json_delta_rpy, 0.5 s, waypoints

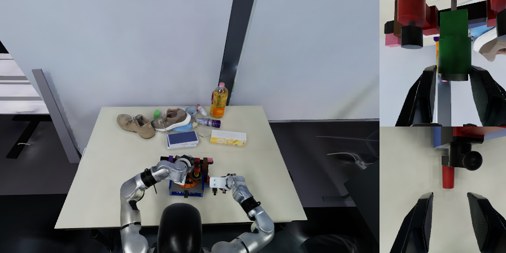R 355 -173 61, 34 27 -90, 93 4 36, 33. L 383 -4 232, 75 -23 -63, 29 96 0, 32. Camera -84 -17 987, 66 2 -75, 7 -100 3

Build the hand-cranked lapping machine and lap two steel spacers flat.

{"right": {"position": {"x": 0.4, "y": -0.3, "z": -0.4}, "grip": 0.40}, "left": {"position": {"x": 10.8, "y": -0.9, "z": 9.2}, "rotation": {"roll": -1.2, "pitch": -0.9, "yaw": 3.7}, "grip": 0.00}}
